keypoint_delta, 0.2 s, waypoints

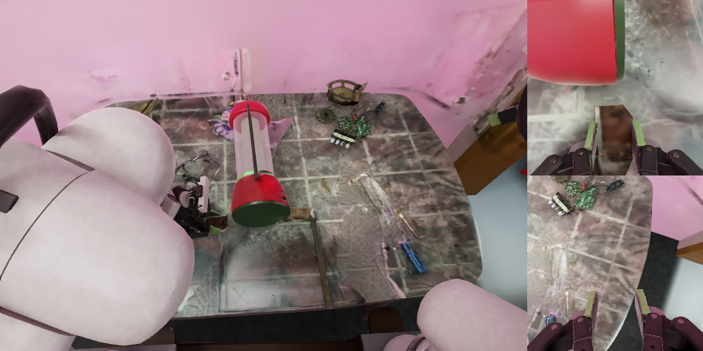R 523 548 482, -18 91 38, 90 0 43, 45. L -115 826 349, 65 76 3, 6 -1 -100, 40. Camera 855, 1 86 51, 100 -1 0

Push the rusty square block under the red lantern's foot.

R500500500496500498504500502 L495504508497501546501500466
